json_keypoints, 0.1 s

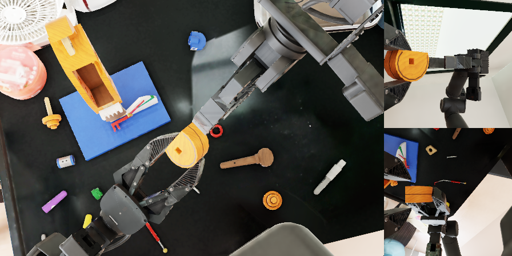R 282 -75 359, -13 60 -79, -25 75 61, 44. L 267 -30 287, 23 -90 37, -96 -28 -6, 46. Camera 190 1 928, 16 -8 -98, -46 -89 0
{"right": {"points": [297.7, -146.4, 454.1, 290.1, -98.9, 339.5, 274.3, -50.4, 378.8]}, "left": {"points": [238.9, 78.4, 243.5, 235.3, -38.9, 285.2, 298.9, -20.6, 289.5]}}

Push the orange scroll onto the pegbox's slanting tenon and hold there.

{"right": {"points": [297.5, -146.2, 454.3, 289.9, -98.5, 340.0, 274.2, -50.6, 378.7]}, "left": {"points": [238.4, 77.6, 244.7, 256.1, -33.2, 288.3, 276.3, -27.5, 289.7]}}
